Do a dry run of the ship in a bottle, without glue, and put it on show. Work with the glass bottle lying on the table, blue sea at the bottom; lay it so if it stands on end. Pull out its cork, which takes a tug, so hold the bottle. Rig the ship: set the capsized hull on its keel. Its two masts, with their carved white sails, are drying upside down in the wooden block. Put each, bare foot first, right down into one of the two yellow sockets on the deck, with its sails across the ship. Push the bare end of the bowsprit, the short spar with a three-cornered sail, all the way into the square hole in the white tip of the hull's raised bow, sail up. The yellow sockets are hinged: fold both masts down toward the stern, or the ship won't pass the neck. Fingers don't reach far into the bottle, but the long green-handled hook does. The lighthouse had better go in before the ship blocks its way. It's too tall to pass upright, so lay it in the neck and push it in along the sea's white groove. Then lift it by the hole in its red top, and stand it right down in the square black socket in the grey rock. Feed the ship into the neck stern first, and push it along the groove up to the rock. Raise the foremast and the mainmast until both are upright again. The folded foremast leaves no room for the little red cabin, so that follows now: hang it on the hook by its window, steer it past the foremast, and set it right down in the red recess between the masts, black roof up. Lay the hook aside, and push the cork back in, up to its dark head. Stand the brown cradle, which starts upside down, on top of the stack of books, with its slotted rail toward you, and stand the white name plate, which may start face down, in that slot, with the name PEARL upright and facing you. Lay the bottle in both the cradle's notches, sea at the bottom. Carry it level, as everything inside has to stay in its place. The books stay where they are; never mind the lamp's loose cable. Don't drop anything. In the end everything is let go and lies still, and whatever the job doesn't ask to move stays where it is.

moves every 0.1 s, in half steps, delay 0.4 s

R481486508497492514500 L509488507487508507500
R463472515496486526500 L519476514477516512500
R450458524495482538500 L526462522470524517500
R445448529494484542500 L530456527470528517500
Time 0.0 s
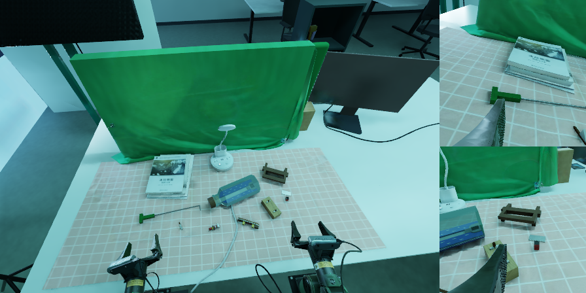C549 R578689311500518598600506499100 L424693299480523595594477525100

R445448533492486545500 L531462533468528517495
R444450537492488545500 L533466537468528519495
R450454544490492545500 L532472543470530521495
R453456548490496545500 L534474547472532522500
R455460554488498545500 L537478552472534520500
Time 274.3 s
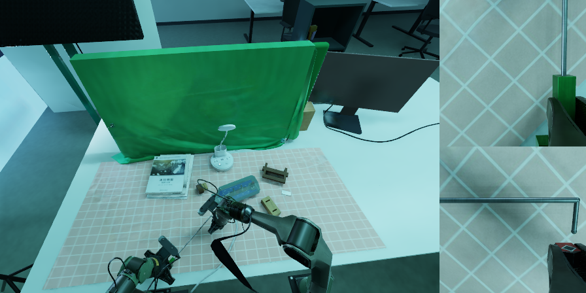C549 R496717321485598510565502576015 L447716282515597521579501439014

hold
hold
R498498504
R495498506500500498500
R495498508
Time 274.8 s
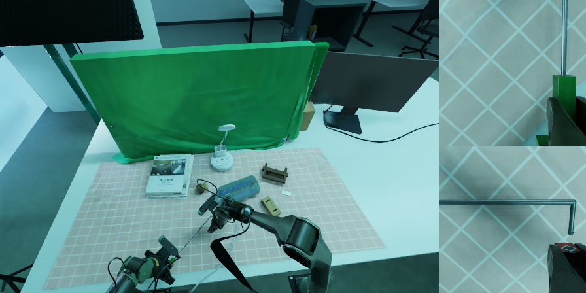C549 R495716321485598511564501576015 L447716282515597521579501439014

R495498510
R495498508
R495498510498500498500
R495500508
R497500508
R497500508
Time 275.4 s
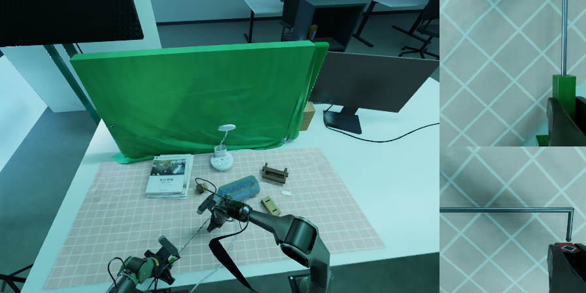C549 R494716322486598511564500576015 L447716282515597521579501439014

R495500508
R493500507
R491500509
R493500511
R493500511
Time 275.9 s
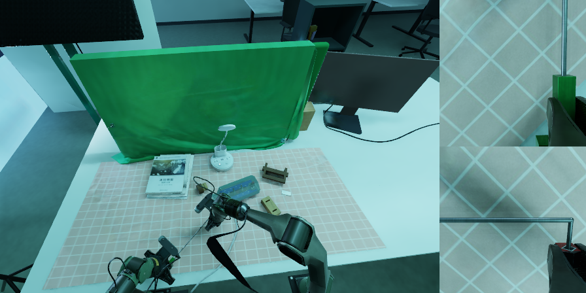C549 R493716324487599511564500576015 L447716282515597521579501439014

R493500509
R493500509
R495498508
R498498504
R502500502
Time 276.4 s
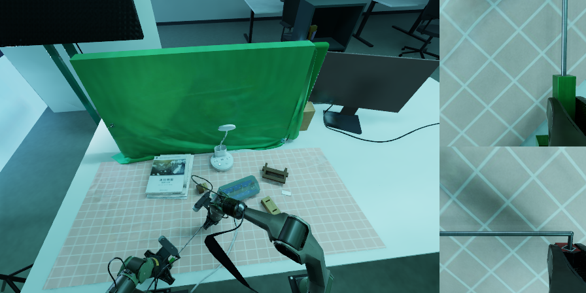C549 R490716325487599511565500576015 L447716282515597521579501439014

hold
hold
hold
R502502502500500502490
R502504502
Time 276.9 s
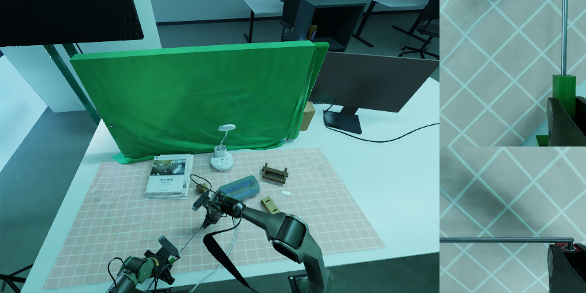C549 R490716326487599510565500576015 L447716282515597521579501439014

R502504502500500502509
hold
hold
hold
hold
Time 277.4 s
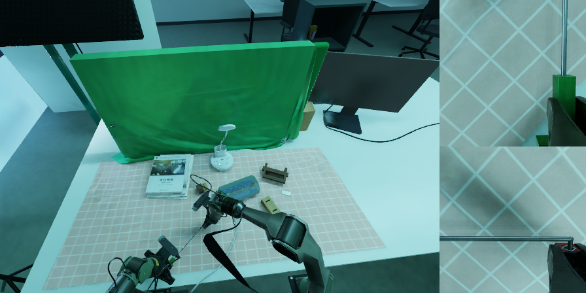C549 R490716326488599510564500577015 L447716282515597521579501439014

R498500502500502502514
hold
R500500500500502500496
R498500500500500500490
R498500498500500500495
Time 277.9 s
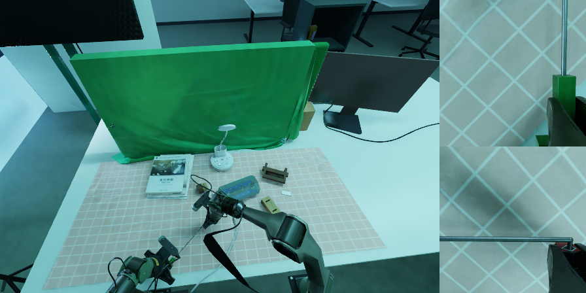C549 R490717326487599510564500577018 L447716282515597521579501439014

hold
hold
hold
R498500500500500500511
R500500500500500500511
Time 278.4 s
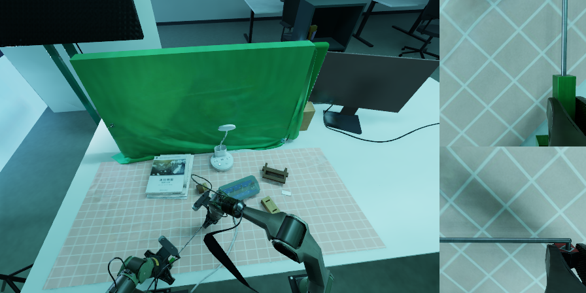C549 R490717326487599511564500577018 L447716282515597521579501439014

R500500500500500500506
hold
hold
hold
hold
hold
